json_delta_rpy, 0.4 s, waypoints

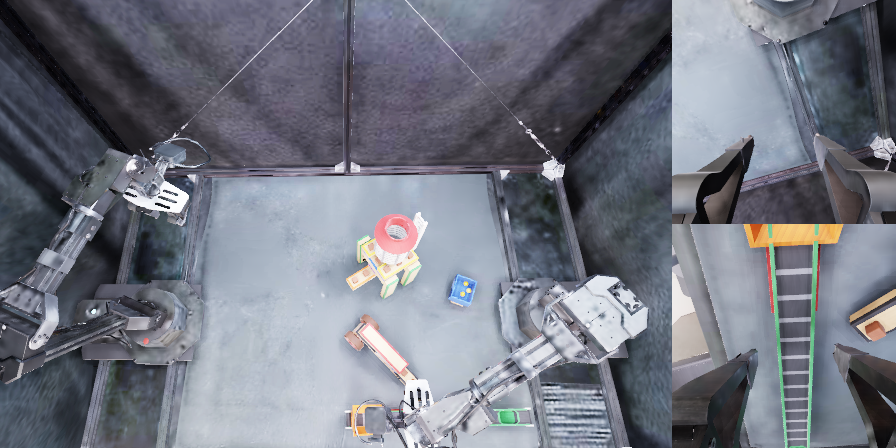R -221 -138 65, -1 -4 -100, 100 2 -1, 58. L 187 400 235, 0 0 -100, 34 94 0, 55. Camera -188 18 1056, 40 2 -92, 0 -100 -2

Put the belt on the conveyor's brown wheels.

{"right": {"position": {"x": 3.2, "y": -5.8, "z": -33.4}, "rotation": {"roll": -1.5, "pitch": -1.1, "yaw": 0.0}, "grip": 1.00}, "left": {"position": {"x": 0.1, "y": -0.3, "z": 0.0}, "rotation": {"roll": 0.0, "pitch": -0.1, "yaw": 0.0}, "grip": 0.93}}
